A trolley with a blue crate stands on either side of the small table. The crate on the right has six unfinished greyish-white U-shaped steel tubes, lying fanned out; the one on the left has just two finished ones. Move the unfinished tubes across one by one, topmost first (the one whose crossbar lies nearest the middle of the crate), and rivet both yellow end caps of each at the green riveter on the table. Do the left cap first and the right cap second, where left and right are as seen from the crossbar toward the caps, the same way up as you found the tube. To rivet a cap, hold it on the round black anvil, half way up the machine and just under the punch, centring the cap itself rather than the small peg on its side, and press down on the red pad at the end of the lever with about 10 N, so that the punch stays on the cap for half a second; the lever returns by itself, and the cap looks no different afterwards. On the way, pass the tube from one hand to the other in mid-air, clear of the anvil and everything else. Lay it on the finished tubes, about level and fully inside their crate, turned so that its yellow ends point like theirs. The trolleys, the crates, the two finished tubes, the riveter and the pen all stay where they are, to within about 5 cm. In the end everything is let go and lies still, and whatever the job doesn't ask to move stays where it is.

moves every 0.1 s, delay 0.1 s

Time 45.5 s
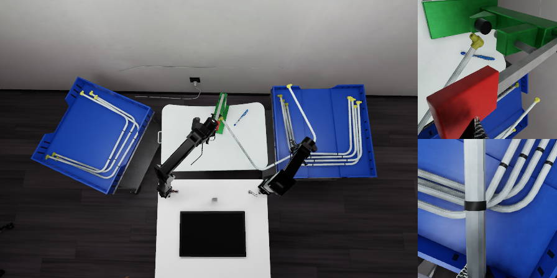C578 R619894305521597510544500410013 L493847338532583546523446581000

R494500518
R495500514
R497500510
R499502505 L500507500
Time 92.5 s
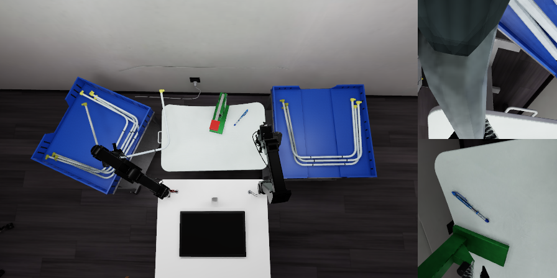C578 R560862327497592540488540409006 L349896300527596509471499596013

R562523483493494499500 L469505512503470499490
R561524483493494499500 L470506513503470500490
R561525483493494499506 L472506514502471500490
R561525483493494499506 L471505515502471500490
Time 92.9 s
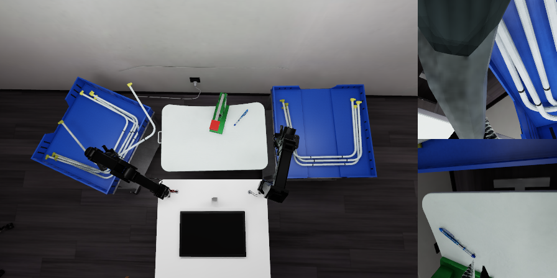C578 R586871321499595532491532406008 L339898303523595520439499579013

R563524484494495499505 L473505514502472501490
R564522486495495499500 L475504512501474501490
R564522487495495498500 L478503510500479501490
R563522486494495498500 L481503508500482502490
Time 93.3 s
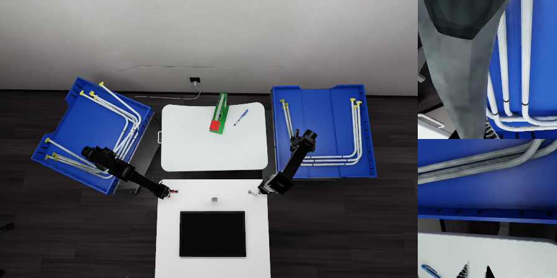C578 R612880316501597523494523403013 L331901308517595528417498556013

R564522486494495499505 L486502504500487502490
R565522485494496499505 L488501504500491502490
R564523484494496499500 L491500503501496502490
R563523483494496499500 L493499502501498503490
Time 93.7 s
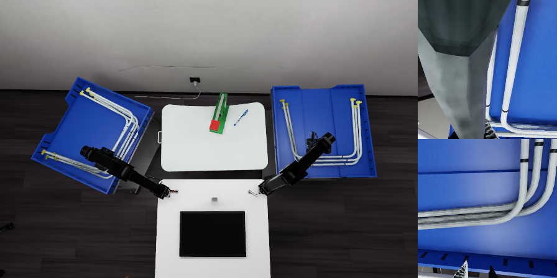C578 R638888312504599516497516401018 L328902309514595529409500542013

R563523483494497499500 L494497502501500504490
R563523482493497499500 L494497502501500503490
R559523483493497499505 L495497501501500503490
R556522483494497500505 L495497501501500503490
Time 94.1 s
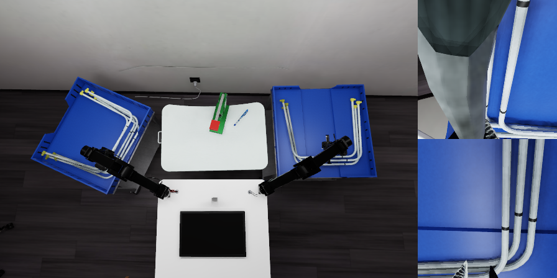C578 R665897307508599508500508400019 L327902310513595529409500541013

R548521485495498501505 L495497501501500503490
R540521486495498501500 L496497500
R528522490496498502500 L498498499
R520522492497498502500
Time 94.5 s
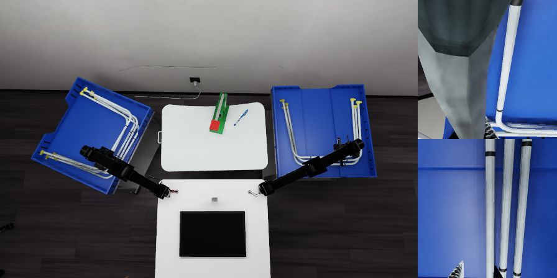C578 R687906303511599501502501400024 L326902310511595530409498541013

R511526494498499503500
R506531496
R501527498
R501520499
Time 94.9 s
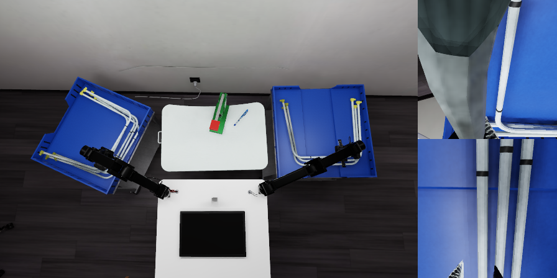C578 R690915302509600499502499400024 L326902310511595530409497541013

R501509500
R500503500
hold
hold
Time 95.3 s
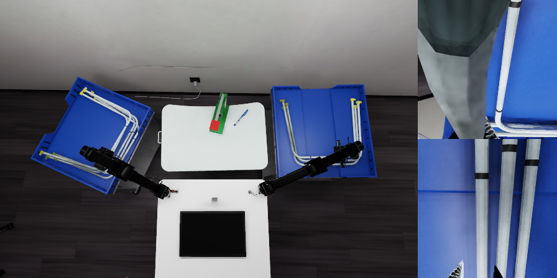C578 R691918302509600499503499400024 L326902310511595530409497541013

hold
hold
hold
hold
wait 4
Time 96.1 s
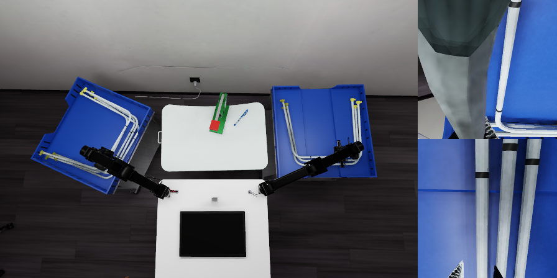C578 R690918302508600499503499400024 L326902310511595530409497541013

hold
L499507501501501500490
L499514501503501499490
R501505500 L498529502507501498490
R502509500500500499500 L497541503510500496490
R504518501 L497547505511501496490
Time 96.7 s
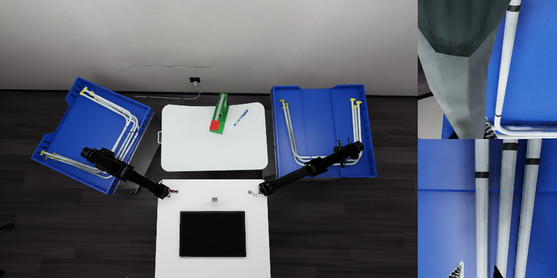C578 R690919302508600499503499400024 L325908310511593534409496541013

R506523502500501498500 L497545506511501496490
R508525502500501497500 L498538507509501498490
R506528501 L500531506507501498490
R505524501 L500522505504501499490
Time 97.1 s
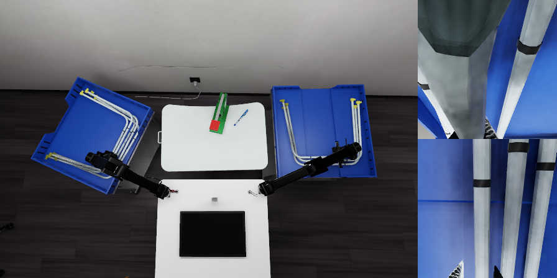C578 R692929302509600500503499400024 L324925310514589543409494541013

R505520501 L501517504503501499490
R505513501 L502510503502501499514
R504510501 L504505503502501498513
R503505500500500498494 L505497502501500497510
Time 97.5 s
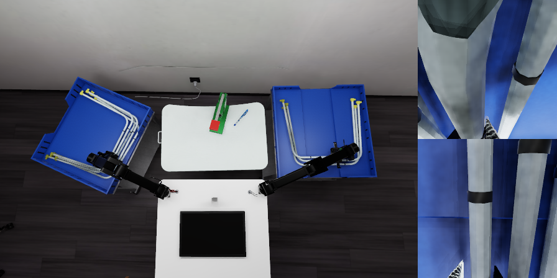C578 R693935302509600500503499400024 L323928311513588546409491542019

R502502500500500498494 L505492498498499497500
R502499500500500498477 L505478497498499497500
R502498500499501499480 L505467497498499497500
R502498501499501499489 L509455496498499497500
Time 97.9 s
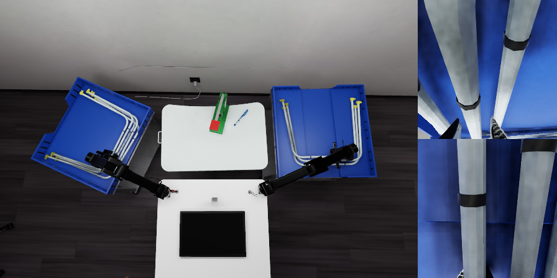C578 R693936302510599500503500400012 L323921312513587547410491542025

R501498501500500499489 L514449495497499497500
R500492500500500500489 L523452495497500496500
R500484500 L530460494497500496500
R498471493 L531473494497499496500
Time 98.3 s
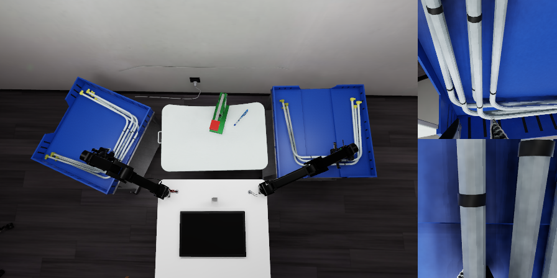C578 R693935302511599499503498400012 L326901312512587548410489542025

R497461487 L529480495497499496500
R499450481 L521489496497499496500
R499448478 L517494496497499496500
R497456481 L512501496497498496500
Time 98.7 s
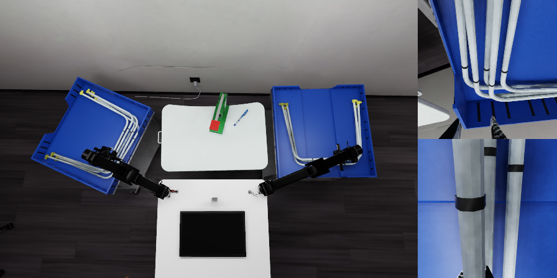C578 R692922296510599497502497400012 L334891312512587548410489542025

R496464486 L508504497497498496500
R496475493 L505506497497499496500
R496481496 L505506497497499496500
R498488500 L505506497497499496500
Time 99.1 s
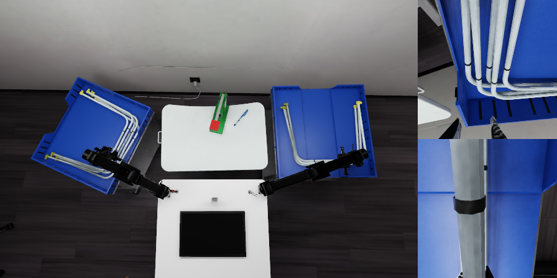C578 R692911289511599497502496400012 L335890312512587548410490542025

R499492503503500500490 L505506498497499497500
R500494504503500500490 L503505498498499498500
R500494505503499499490 L501504498
R500494505503499499490 L501504498
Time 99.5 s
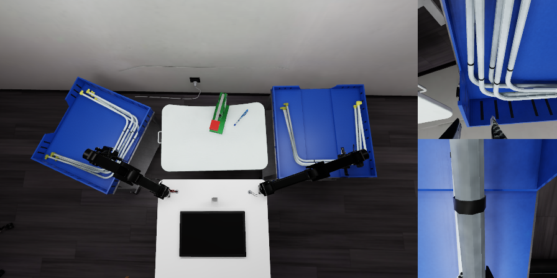C578 R691910288510599496502496400012 L336891312514587547410492542025

R501494505503500499490 L501503498
R502495505503500499490
R501497503
R500499502
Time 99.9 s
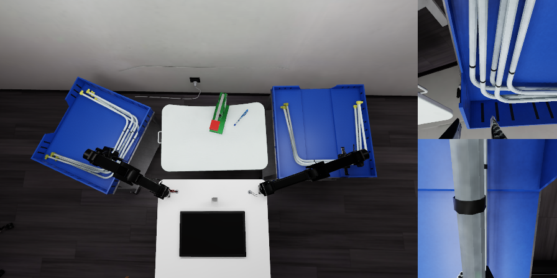C578 R691909289511599498502498400012 L336892311514588546409493541025

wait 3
R500506504501500501490
R500513508502500502490
R499528517504499504490
R498542523505500506490
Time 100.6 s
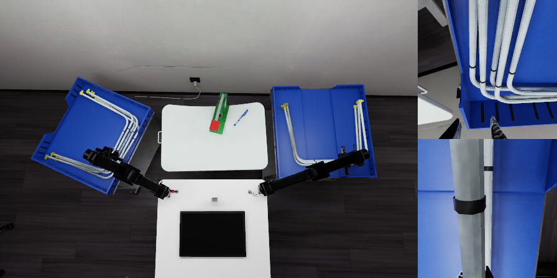C578 R692911292510599502502501400012 L336892311514588546409493541025

R498548525506500506490
R498547525506500505490
R500539518504500503490
R501533510502501502490
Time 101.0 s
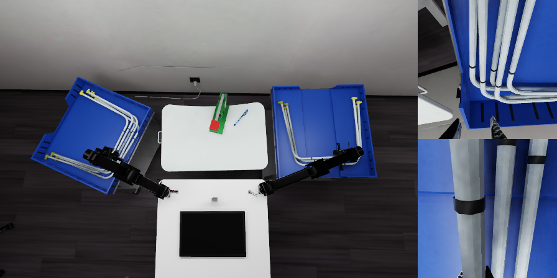C578 R691926300504600507503507400012 L336892311514588546409493541025

R501525503
R501521501
R501513501501500501514
R501509499500500500514
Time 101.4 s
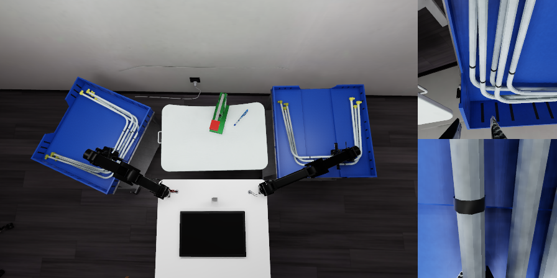C578 R691934302502600509503509400012 L336892311514588546409493541025

R500506497499500500511
R499506494497501500500
R500504494497501500500
R500504494496501500500
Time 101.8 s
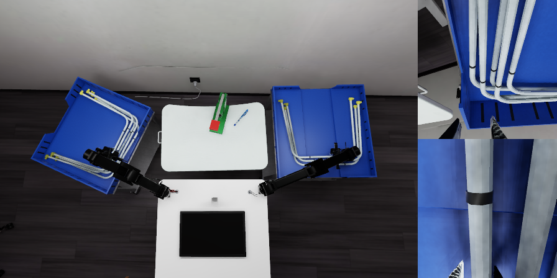C578 R691934303502599512503512401024 L336892311514588546409493541025

R500504495497500500500
R498505495496500500500
R497504497495501499500
R500499499493501497500
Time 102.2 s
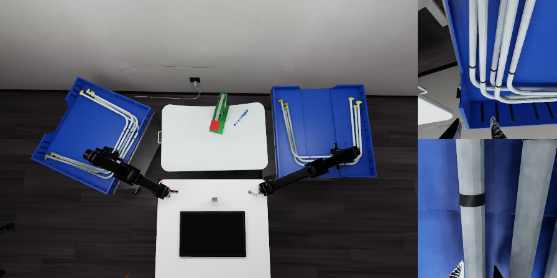C578 R691935302503600509503509400024 L336892311514588546409493541025

R503493498492501495500
R503492498494500495500
R504492499496500495500
R504494501498500496500
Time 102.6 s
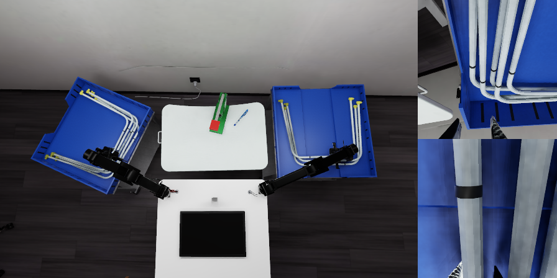C578 R690935302507600501503501400024 L336892311514588546409493541025

R503496501
R502496501
R502496501
R503495501
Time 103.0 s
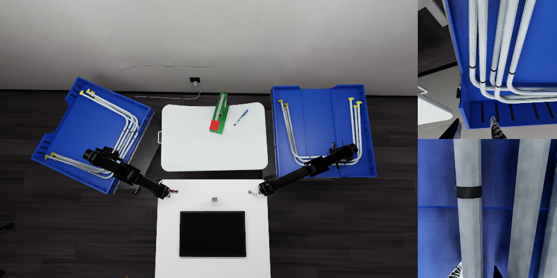C578 R691935302508600500503500400024 L336892311514588546409493541025

R502497501
R501498501
hold
hold
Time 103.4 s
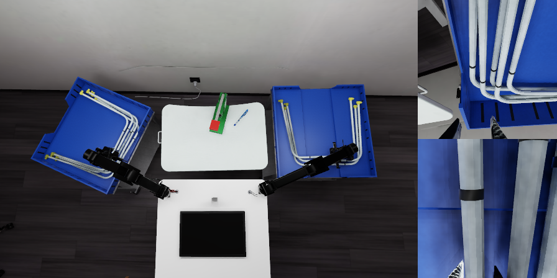C578 R691934302509600500503500400024 L336892311514588546409493541025

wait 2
R500500501500500500494
R500501502500500500494
R500502502500500500478
R499503500499500501481
R498504500500500501488
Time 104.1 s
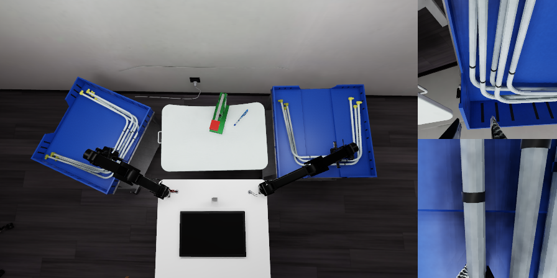C578 R692933302511599500503499400013 L336892311514588546409493541025

R497505500500500502488
R497505500500500502488
R497496499
R497489499
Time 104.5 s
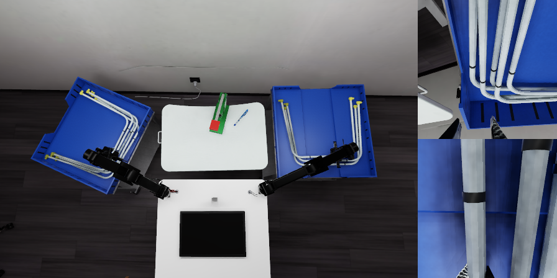C578 R692933303511599499503499400013 L336892311514588546409493541025

R496475491
R496461485
R498450480
R499448480503500498490
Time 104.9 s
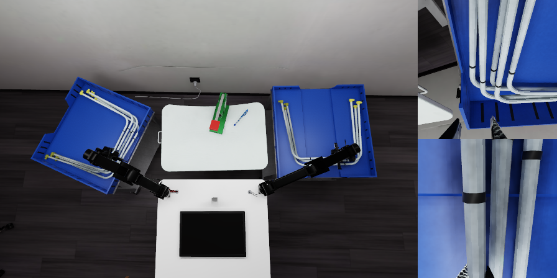C578 R690925298508600497502497400013 L336892311514588546409493541025

R497456483
R496465487
R496475493
R496481497
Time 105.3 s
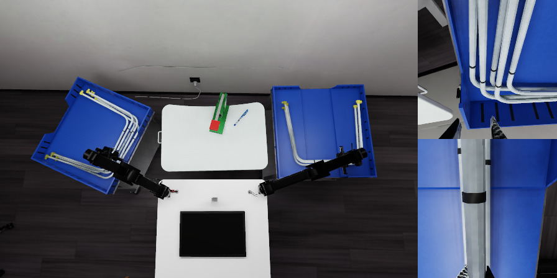C578 R690910290510599497501497400013 L336892311514588546409493541025

R498488501503499500490
R500492503503499500490
R500494504503499500490
R500495505503499500490
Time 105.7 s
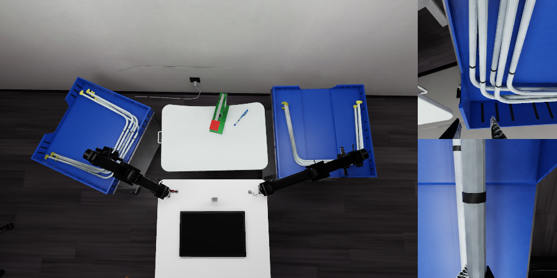C578 R689908289510599497501496400013 L336892311514588546409493541025

R501496505503499500490
R501496505503499500490
R501498504
hold
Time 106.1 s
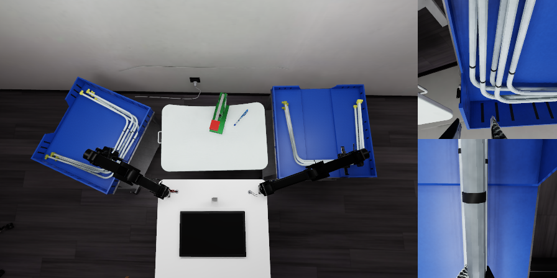C578 R690906290510599498502498400013 L336892311514588546409493541025

hold
hold
hold
hold
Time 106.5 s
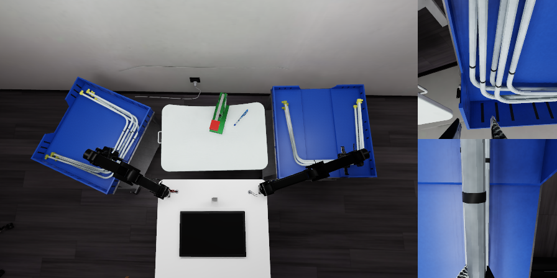C578 R690906290509600499502499400013 L336892311514588546409493541025

hold
R496499501 L507497501500502500500
R492499501500499500490 L514495501500503501500
R486495503500497499490 L528490504501507502500
R484490506501496497490 L538487505503509503500
R473488508501493497490 L551482507504512505500
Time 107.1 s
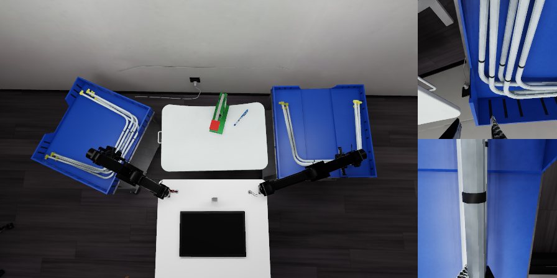C578 R685907289507600499503498400013 L344889312515588546411492546025

R464489510501492497490 L559479508505514505500
R451487513501489498490 L563477510505515506500
R446486515502488497490 L564477509505515506500
R441486515502487498490 L564478509505515505500
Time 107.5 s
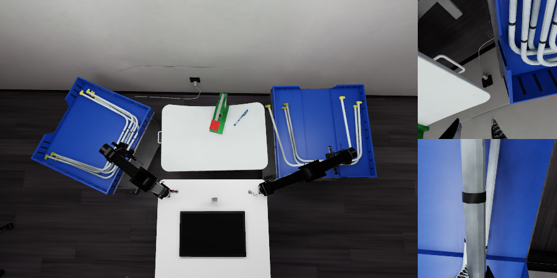C578 R668904291508600500514499401013 L366881316517586547422482560025

R438486514502486498490 L563478508504514505500
R437487513501486498490 L564479507503514505500
R437488513501487498490 L565479506503514505500
R443490513501489499490 L564480506503513505500
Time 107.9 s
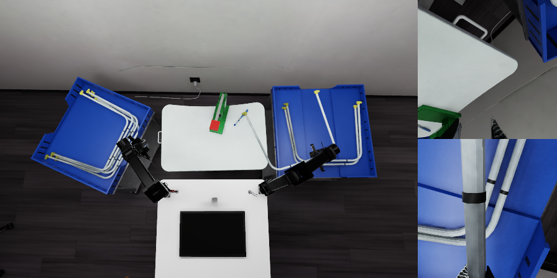C578 R643898295508600503532500405013 L392872320520585549438472574025

R448491512501490499490 L563480506503513505500
R460495515501494499490 L562480507503512505496
R469497517500497500490 L562478509504512506500
R482500515 L562477509505512506500
